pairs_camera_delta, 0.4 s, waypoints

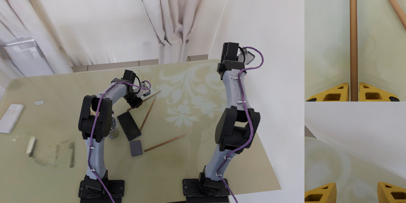R 399 -142 881, 61 -7 79, 60 69 -40, 35. L -79 10 1045, 31 34 89, 56 69 -46, 5. Camera 915, -2 -51 -86

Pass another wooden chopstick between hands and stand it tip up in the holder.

R: position x=-75 y=-2 z=-19 rotation rx=+2.1 ry=-11.9 rz=-2.8 grip=+1 | L: position x=+0 y=-12 z=-38 rotation rx=-1.8 ry=+3.0 rz=+0.2 grip=-5
